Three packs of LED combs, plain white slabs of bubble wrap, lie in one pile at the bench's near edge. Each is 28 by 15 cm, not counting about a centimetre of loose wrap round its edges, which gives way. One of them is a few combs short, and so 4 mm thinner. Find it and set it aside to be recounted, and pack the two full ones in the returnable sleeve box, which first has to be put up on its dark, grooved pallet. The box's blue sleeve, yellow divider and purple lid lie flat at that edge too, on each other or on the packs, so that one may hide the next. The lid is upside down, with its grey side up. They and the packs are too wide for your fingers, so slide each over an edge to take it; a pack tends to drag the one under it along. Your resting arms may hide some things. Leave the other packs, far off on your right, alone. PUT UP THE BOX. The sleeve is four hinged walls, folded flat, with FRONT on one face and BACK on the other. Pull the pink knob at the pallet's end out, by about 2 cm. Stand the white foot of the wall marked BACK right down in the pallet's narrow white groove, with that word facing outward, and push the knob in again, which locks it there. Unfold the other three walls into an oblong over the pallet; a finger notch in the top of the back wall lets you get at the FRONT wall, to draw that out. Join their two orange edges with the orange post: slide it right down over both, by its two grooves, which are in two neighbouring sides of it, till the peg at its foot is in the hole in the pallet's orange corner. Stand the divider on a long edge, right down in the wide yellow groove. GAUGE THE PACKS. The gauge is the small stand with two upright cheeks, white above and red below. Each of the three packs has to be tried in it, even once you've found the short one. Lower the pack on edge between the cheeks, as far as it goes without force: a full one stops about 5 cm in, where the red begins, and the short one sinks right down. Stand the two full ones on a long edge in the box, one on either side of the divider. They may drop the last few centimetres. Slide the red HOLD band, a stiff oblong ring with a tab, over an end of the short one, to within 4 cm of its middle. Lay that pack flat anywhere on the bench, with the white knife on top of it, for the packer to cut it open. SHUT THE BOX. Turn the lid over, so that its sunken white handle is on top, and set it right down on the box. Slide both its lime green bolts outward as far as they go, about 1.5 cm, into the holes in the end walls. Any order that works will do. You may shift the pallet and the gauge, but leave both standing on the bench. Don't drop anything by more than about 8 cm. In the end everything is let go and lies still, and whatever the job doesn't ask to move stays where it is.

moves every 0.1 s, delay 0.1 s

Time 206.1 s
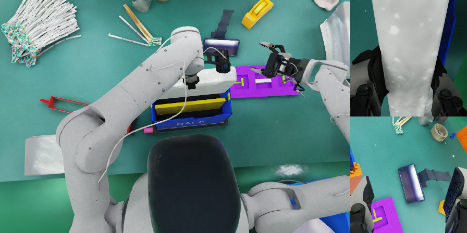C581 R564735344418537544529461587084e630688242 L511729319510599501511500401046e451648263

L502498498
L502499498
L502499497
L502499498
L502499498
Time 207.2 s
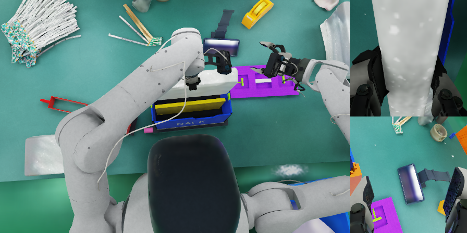C581 R564734344418537544529460587084e630688242 L511731319512599501510500401046e450649264

L496523499
L498524499
L498526499
L498532499e499512511
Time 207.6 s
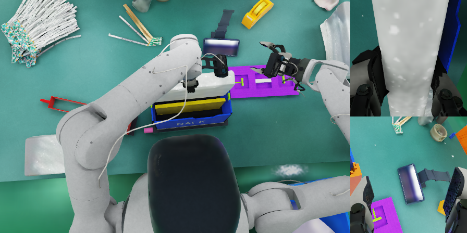C581 R564734344418537544529460587084e630688242 L511740319512599502511500401046e450651266

L498536499e500515512
L500538497
L499535498
L498525498
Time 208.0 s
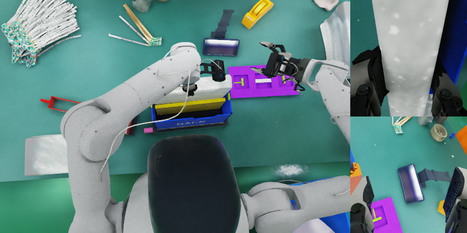C581 R564734344418537544529460587084e630688242 L511753319512599502511500401046e451656269

L498520499
L499519500
L499519498
L499515498
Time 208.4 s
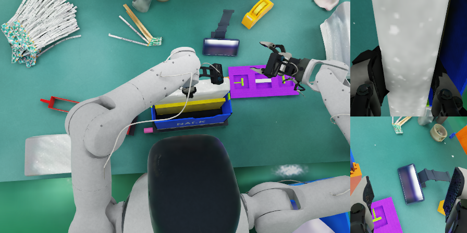C581 R564734344418537544529460587084e630688242 L511760319512599501511500401046e451659271

L499510499
L498509499e497507505
L499509500e496507505
L499509498
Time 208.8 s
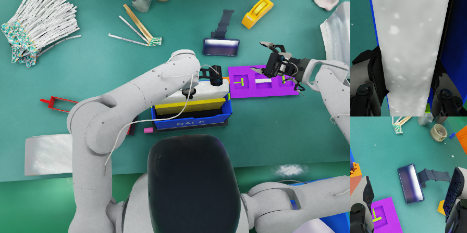C581 R564734344418537544529460587084e630688242 L510763319511599501511500401046e451661273

L500509499
L500509499
L499507500
L499504500499500500509
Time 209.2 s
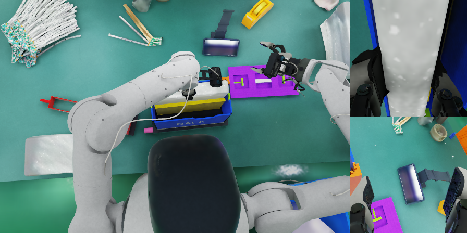C581 R564734344418537544529460587084e630688242 L511766318512599501511500401046e451662274

L499502500
L499501500500499500517
L499501501500499500515
L499501500500500500510
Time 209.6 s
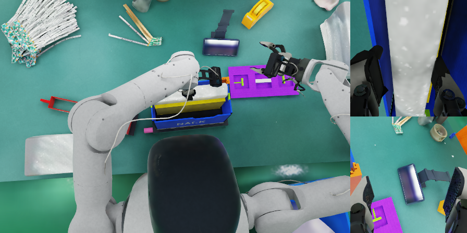C581 R564734344418537544529460587084e630688242 L511766319512599501511499401060e451663274

L499502499
L499502499
L499502499
hold
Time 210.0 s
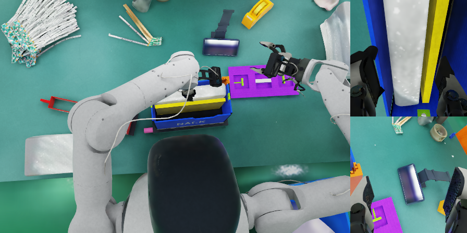C581 R564734344418537544529460587084e630688242 L511766319512599501511499401062e450662273

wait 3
L495481500
L491462500501500501500
L481469502504500501506
L471488500505500501506
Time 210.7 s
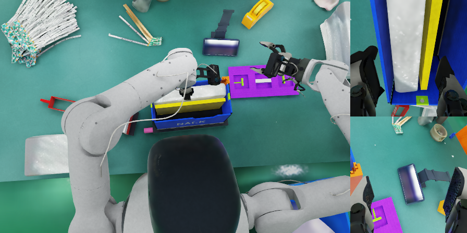C581 R564734344418537544529460587084e630688242 L507757319511599503511501401064e447658271

L464499498504500502500
L464500499504500502505
L464503499503500502505
L463504499503500502500
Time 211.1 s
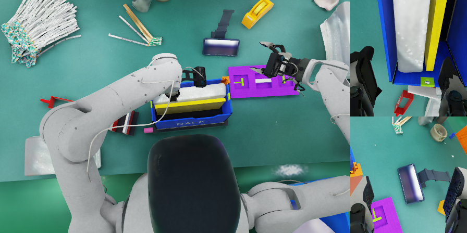C581 R564734344418537544529460587084e630688242 L492758317508599508511507401071e438652267

L477502499
L478503498502500501505
L471506498502500501505
L463508498502500501500
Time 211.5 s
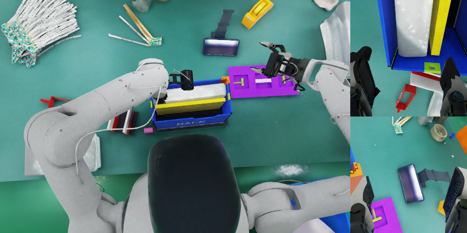C581 R564734344418537544529460587084e630688242 L483760317507599510510510401074e432651265

L478504499
L479505497501500500505
L472508497501501500505
L464511495501500501500
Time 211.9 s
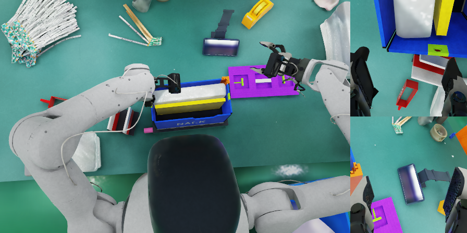C581 R564734344418537544529460587084e630688242 L472763315506599512509512401078e425650263

L479506496
L480506495500500501505
L473509496500501500505
L465512494
